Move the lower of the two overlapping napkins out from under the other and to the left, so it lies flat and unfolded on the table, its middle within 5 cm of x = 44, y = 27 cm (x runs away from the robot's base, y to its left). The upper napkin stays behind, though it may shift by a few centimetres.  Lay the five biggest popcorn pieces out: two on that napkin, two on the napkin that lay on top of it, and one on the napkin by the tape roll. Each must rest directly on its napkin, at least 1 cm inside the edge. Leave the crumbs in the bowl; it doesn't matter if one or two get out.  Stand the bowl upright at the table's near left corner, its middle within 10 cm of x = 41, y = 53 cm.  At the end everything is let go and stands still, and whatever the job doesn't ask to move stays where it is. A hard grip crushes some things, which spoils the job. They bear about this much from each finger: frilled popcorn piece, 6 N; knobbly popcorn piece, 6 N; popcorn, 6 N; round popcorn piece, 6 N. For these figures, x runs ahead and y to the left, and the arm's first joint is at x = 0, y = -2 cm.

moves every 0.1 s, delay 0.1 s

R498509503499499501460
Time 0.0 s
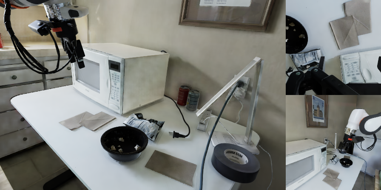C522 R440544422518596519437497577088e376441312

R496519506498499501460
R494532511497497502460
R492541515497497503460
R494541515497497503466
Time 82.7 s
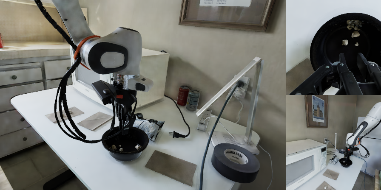C522 R489593389499600501454499589026e423446343

R499537501
R500541501
R501542501
R503536501
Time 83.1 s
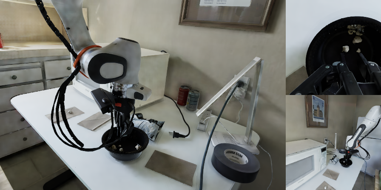C522 R487603389497600501454498589026e428449346

R505531501
R507523501
R507518501499500497500
R507514500499500497500
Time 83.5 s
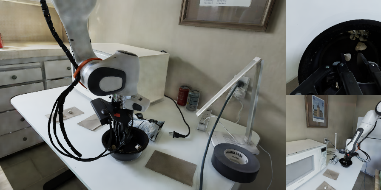C522 R486610390496600501455497589026e433452349

R507511500499500497500
R506509500499500497500
R505508500499500497500
R505506500499500496500
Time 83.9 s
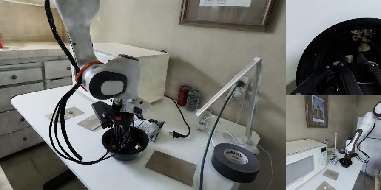C522 R487612389496600501455497589026e435454350

R504505500499500496500
R504504500499500496500
R503503501500500497500
R504503500500500497489
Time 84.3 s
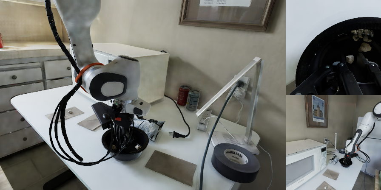C522 R487613390497600501455498589026e436455350

R502503500500500498489
R501502499499500498492
hold
hold
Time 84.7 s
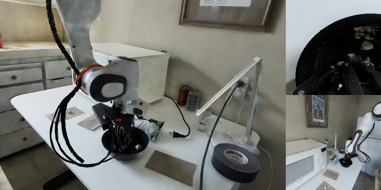C522 R488614390499600500454499589015e436455351

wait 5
R499497500
R499494501
R500485501
R500476502
R500460502
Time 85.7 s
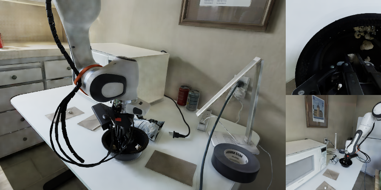C522 R489613390500600500454500589015e435455351

R498447501
R496439501
R493437500
R491452499
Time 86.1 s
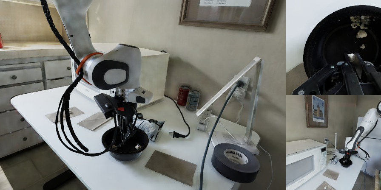C522 R491602391501600500454501589015e429450347

R489470498
R489485498501501503500
R489493498501501504500
R490496499501501504500
